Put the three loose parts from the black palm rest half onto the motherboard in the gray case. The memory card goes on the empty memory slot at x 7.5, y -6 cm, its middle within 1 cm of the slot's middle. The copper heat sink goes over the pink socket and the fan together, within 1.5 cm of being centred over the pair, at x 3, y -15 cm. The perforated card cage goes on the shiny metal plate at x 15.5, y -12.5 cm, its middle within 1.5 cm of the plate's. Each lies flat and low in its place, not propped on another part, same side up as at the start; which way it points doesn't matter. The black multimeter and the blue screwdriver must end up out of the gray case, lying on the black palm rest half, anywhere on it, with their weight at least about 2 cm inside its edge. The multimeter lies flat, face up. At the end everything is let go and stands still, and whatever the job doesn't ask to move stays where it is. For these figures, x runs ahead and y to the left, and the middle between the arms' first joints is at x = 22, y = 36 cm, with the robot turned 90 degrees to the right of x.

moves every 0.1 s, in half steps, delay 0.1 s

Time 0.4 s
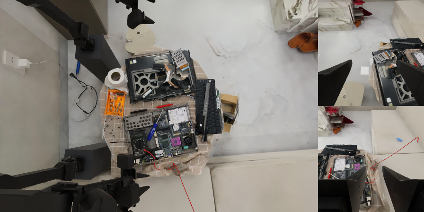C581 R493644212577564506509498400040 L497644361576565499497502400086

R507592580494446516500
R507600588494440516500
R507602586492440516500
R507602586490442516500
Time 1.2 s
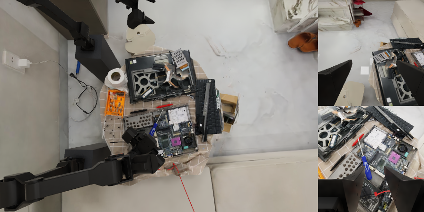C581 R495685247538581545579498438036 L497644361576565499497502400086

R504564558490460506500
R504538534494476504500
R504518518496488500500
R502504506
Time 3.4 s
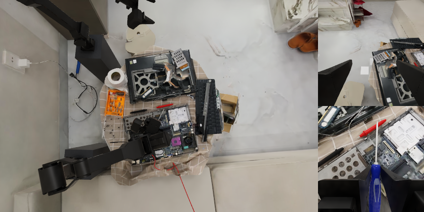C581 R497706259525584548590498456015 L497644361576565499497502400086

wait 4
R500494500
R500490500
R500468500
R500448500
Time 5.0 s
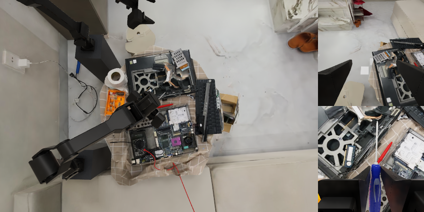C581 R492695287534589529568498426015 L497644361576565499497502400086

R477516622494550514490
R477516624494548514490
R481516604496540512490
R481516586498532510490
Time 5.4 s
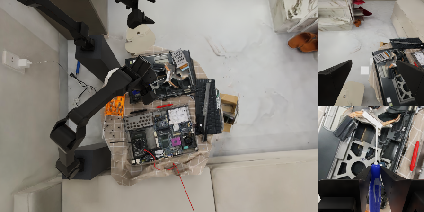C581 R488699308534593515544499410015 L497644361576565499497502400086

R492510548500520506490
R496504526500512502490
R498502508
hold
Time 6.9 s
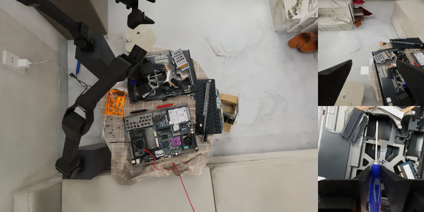C581 R485706317534594510531499405015 L497644361576565499497502400086

R502502498500500500522
R502498500500500500520
hold
hold
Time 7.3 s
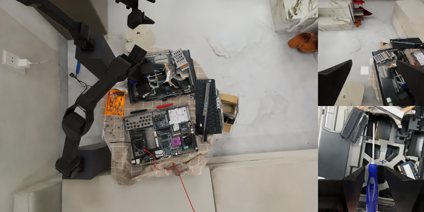C581 R485706317533594510531499405034 L497644361576565499497502400086

hold
hold
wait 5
R500494500
R498486498
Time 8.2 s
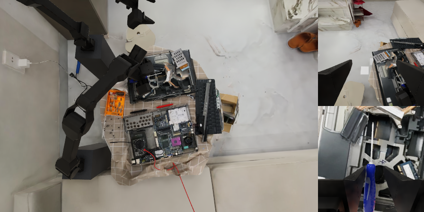C581 R485706317533594510531499405035 L497644361576565499497502400086

R494468492500498498500
R492452488500494498500
R494464456500478498515
R495482428498462498515
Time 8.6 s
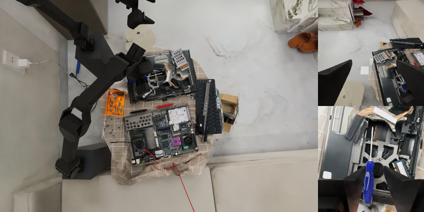C581 R484698313534593512536499407045 L497644361576565499497502400086

R501498410498452498505
R499500408496450496500
R499498436498464498500
R500500466500480498500
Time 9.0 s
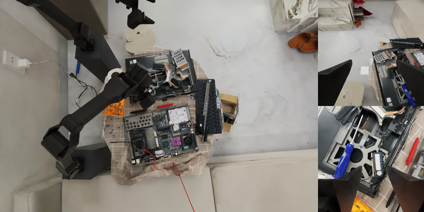C581 R484698298529594520561498421049 L497644361576565499497502400086

R498498490500492500500
hold
hold
hold
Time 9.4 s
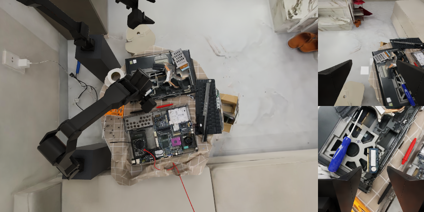C581 R484697295528594522566498425049 L497644361576565499497502400086

hold
R500514502
R504524504
R504536504
R506538504
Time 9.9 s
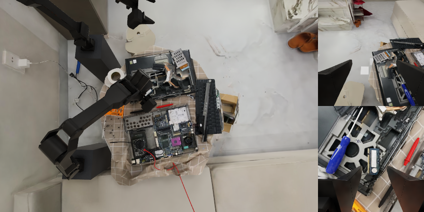C581 R484701296528594522566498425049 L497644361576565499497502400086

R504532504
R502524504
R504514502
R502510500
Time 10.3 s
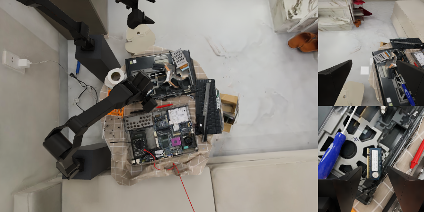C581 R485707297528594522566498425049 L497644361576565499497502400086

R500504500502498500460
R500502500502498500460
R500502498500500500466
R500500498498500500476
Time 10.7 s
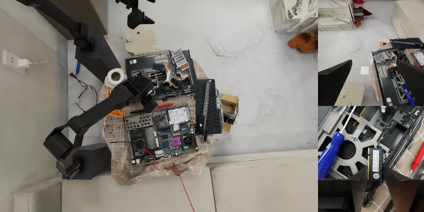C581 R485707297528593523566499425025 L497644361576565499497502400086

R500500502500500500476
R500500500500500500476
hold
hold
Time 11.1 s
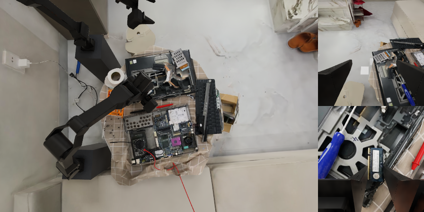C581 R485707297528593523566498425025 L497644361576565499497502400086

hold
R500494502 L502504500500504500500
R500488498 L506512498500506502500
R502472498 L520538492502524510500
R504458496 L532564488504540516500
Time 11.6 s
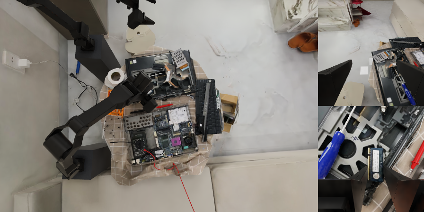C581 R485705296527594522566498425025 L498647361574567494491501400086

R514464476500504498490 L548592482508558522500
R522478458500508498490 L556606478510568524500
R535496424500512500490 L562616475514574524500
R543504402500514500490 L562616475518576522500
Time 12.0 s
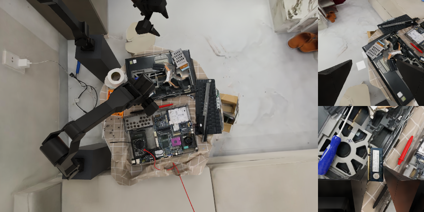C581 R488701290528594521564498423025 L507665358557577471454502411086

R553506386500516498490 L562612477520574520500
R553506384500516498490 L560612480522572520500
R553504384500516498490 L552596482522562514500
R551506386500516498490 L544578486518552510500
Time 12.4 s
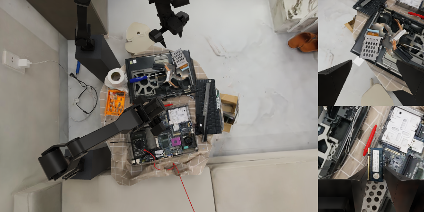C581 R499702265531594517553498415025 L520691354524589460413501450086

R541504404500514498490 L528546492512530504500
R535502422500512498490 L514524496506516502500
R522500456500506500490 L504508500
R512498478
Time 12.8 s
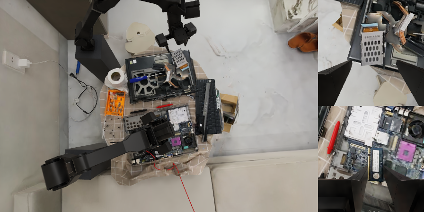C581 R506703250533593515546498411025 L524697353517591462407501463086

R504498494
hold
hold
hold
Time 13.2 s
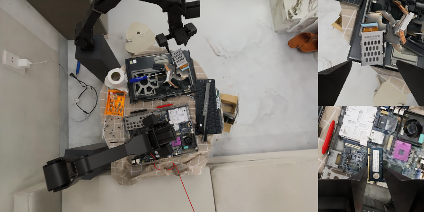C581 R506703248532593515546498411025 L524697353516591462407501463086

hold
hold
hold
R502496502
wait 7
R500508500502502498490
R500520500
R500526500
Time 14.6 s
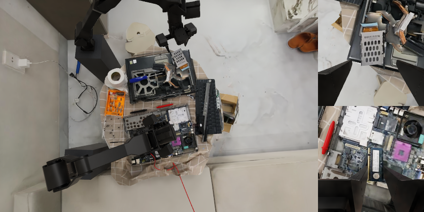C581 R507703248533593515546498411025 L524697353516591462407501463086

R500524500
R498520500
R500512500
R500506500500500500518
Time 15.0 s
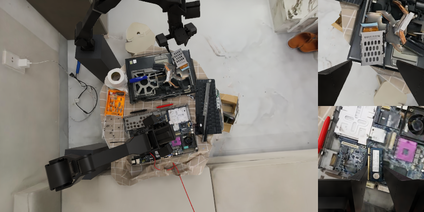C581 R507707248534593515546498411025 L524697353516591462407501463086

R498504502500500502518
R498502500500500502517
hold
hold
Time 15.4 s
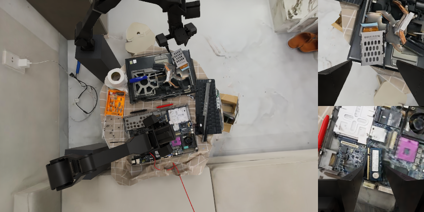C581 R507708248533593515546498411041 L524697353516591462407501463086

hold
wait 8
R500496500 L502512496
R498488498 L506524494
R494468496500502498500 L506538492500500498500
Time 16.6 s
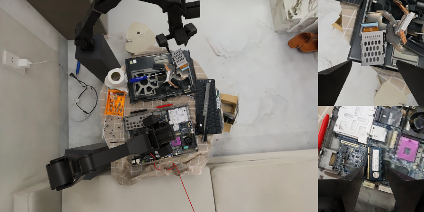C581 R506707248533593515546498411041 L524699352516591462407502464086

R492454494 L504544492
R484452472502506498500 L502538492
R478458454502512496500 L502528492
R467454424504520494500 L502518496
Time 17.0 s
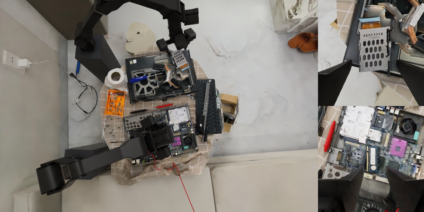C581 R503698243535593514542498409041 L525706351517591462407502464086

R461448406504524494500 L500512498
R455442394504526494500 L498506500500500500460
R453442390502528492500 L498504498500500502460
R453440390502526490500 L500500500500500500460
